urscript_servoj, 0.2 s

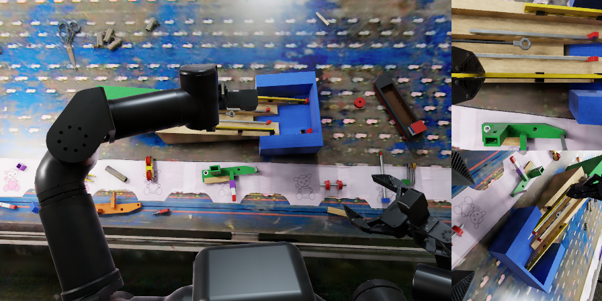R joints 45 -18 -42 -152 -7 41 67, 269 -282 203, 55 54 -64, 70 -71 0, 103. L joints -105 21 -116 -93 55 63 -39, 471 108 136, -1 6 -100, -100 -5 0, 5. Camera 153 -7 1102, 24 7 -97, 1 -100 -7
servoj([0.7801, -0.3146, -0.7326, -2.6553, -0.1281, 0.7225, 1.1661]) # right
rq_move(0) # right
servoj([-1.8302, 0.3668, -2.0286, -1.6269, 0.9519, 1.1058, -0.6846]) # left
rq_move(244) # left

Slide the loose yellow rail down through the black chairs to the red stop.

servoj([-1.8131, 0.3372, -2.0191, -1.5996, 0.9540, 1.1088, -0.6800]) # left
rq_move(255) # left
